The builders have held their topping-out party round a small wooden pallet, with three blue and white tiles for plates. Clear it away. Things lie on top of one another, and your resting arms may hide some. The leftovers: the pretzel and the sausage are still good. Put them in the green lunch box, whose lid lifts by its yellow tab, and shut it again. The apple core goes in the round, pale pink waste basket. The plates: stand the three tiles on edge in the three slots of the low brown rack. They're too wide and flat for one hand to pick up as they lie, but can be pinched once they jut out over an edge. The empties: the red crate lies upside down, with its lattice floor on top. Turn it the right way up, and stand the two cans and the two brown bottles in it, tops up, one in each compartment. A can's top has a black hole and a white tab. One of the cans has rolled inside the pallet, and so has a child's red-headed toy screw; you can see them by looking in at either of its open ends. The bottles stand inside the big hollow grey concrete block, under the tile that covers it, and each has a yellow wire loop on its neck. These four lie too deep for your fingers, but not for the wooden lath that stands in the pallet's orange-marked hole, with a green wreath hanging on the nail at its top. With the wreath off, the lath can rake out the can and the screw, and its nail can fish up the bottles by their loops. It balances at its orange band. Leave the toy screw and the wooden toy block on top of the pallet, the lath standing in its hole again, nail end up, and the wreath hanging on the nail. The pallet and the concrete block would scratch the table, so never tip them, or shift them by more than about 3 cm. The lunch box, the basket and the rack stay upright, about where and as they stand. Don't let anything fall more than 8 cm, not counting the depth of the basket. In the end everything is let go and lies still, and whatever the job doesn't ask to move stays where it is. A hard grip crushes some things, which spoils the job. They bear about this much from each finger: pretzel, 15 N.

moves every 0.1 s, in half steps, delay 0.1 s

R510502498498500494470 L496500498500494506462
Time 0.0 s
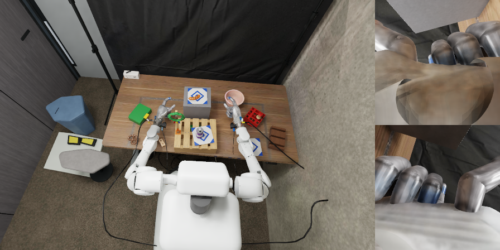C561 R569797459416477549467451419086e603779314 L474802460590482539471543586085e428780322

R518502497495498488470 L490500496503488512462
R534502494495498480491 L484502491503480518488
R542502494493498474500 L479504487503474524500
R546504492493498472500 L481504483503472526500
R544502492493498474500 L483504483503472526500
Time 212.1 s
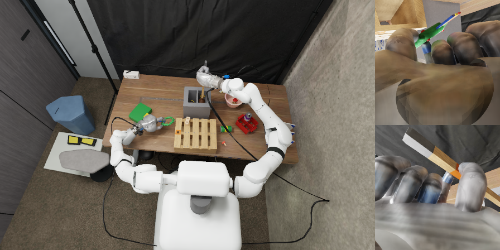C561 R527721465509526596599507488011e613721358 L457815425572567519529446579010e413761338

R502382504
R502384502
R502384502
R502426502
R500468502e502474498
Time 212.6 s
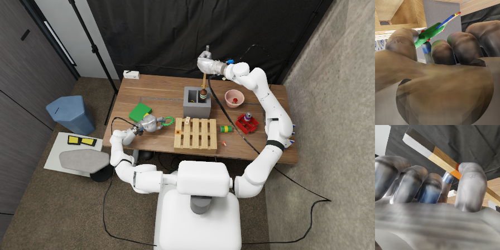C561 R527696465510524596599507488011e609708362 L457815425572567519529446579010e413761338

Re506490496
R504500504
R504496502
R504494502
R504496502
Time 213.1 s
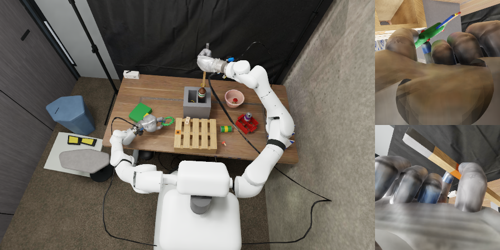C561 R527696465510525596599507488011e610706362 L457815425572567519529446579010e413761338

hold
hold
hold
hold
R506500496
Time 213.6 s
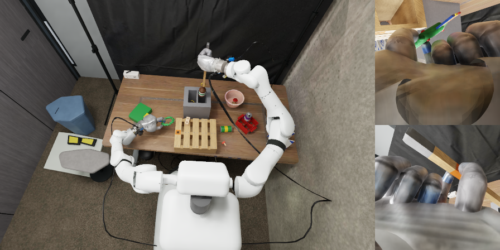C561 R527696465510525596599507488011e610706361 L457815425572567519529446579010e413761338

R514498493
R529496485
R541496476
R555496471
R560498467e554492451
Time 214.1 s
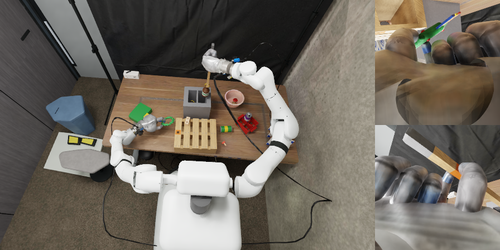C561 R536694461510525596599507488011e616706357 L457815425572567519529446579010e413761338

R553500473e548490456
R555502477
R557508471
R565512471500502500492
R563518473500504500492
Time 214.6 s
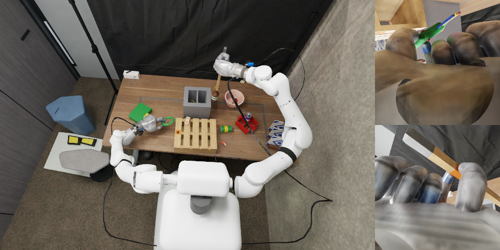C561 R553695454511524596599507487011e628706344 L457815425572567519529446579010e413761338

R561524473500504500492
R561528475498506500492
R561532477498506500492
R559534479500506500492
R561538479500508500492
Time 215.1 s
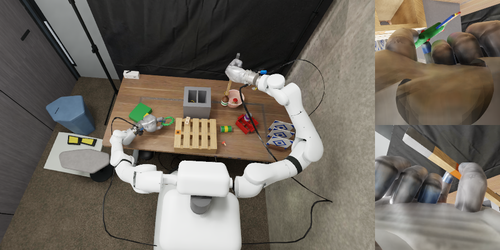C561 R570702449517524595598508481011e635708330 L457815425572567519529446579010e413761338

R533528486
R533530488498504498492
R543534484498506500492e512512455
R561542481498510500492e513508441
R531528486
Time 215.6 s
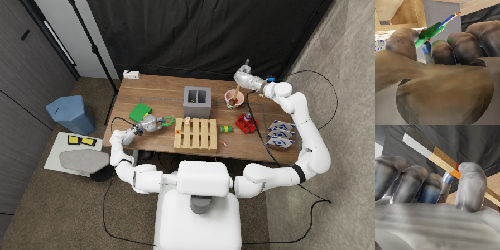C561 R582709446523525594596508474011e639710318 L457815425572567519529446579010e413761338

R533528486500504498492
R545534484500506500492
R561546483498508500492
R537532488
R541530486498506500492e499548482
